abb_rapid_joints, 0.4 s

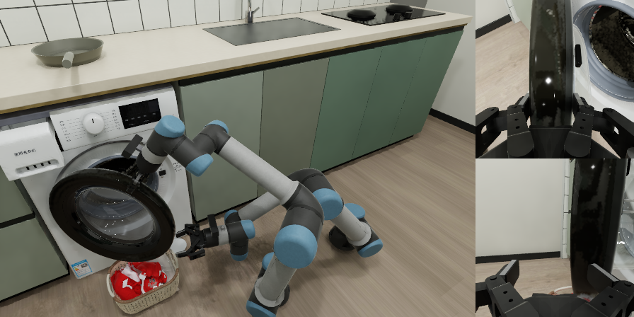R joints -115 -49 85 -216 -86 0, 212 579 381, 35 94 1, 94 -35 0, 85. L joints -150 -101 73 -95 -81 -13, 327 645 638, 39 41 -82, 73 -69 0, 48. Camera -492 804 1295, 65 -47 -59, -59 -81 0
T_ROB_R: MoveAbsJ [-114.7,-49.3,84.7,-215.6,-85.8,-0.1], vmax, fine, tool0;
T_ROB_R: g_MoveTo 85.0;
T_ROB_L: MoveAbsJ [-149.7,-101.2,72.7,-95.3,-80.9,-13.4], vmax, fine, tool0;
T_ROB_L: g_MoveTo 48.4;

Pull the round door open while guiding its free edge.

T_ROB_R: MoveAbsJ [-110.9,-45.4,77.5,-211.8,-86.4,0.0], vmax, fine, tool0;
T_ROB_L: MoveAbsJ [-139.2,-99.2,71.6,-97.4,-90.7,1.2], vmax, fine, tool0;
T_ROB_L: g_MoveTo 38.6;
